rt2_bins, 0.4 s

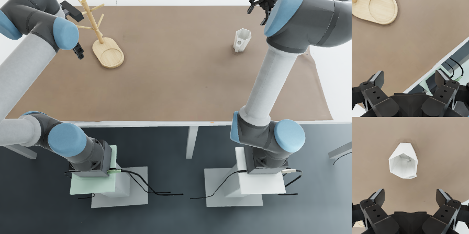R 602 -382 208, -24 38 -89, -83 -55 -1, 85. L 328 398 315, 0 -2 -100, -68 -73 2, 85. Camera -298 10 1035, 42 0 -91, -2 -100 0

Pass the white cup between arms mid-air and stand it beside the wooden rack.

0 144 135 105 134 137 122 0 128 128 128 128 128 128 0
